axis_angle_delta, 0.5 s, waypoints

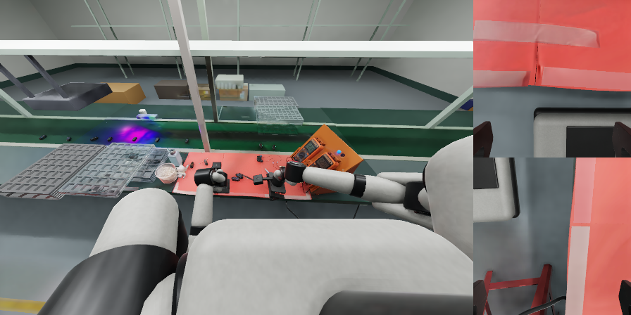R 400 -109 97, 1 12 -99, 100 -4 1, 82. L 416 156 102, 37 0 -93, 0 -100 0, 73. Base. Camera 62 61 694, 69 0 -72, 0 -100 0

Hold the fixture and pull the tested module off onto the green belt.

right position: 0.0 0.0 0.0; rotation: -0.06 -0.91 -0.42 0.1; gripper: 8.2
left position: 0.0 0.0 0.0; gripper: 7.4
base: 2.5 -0.2 0.1
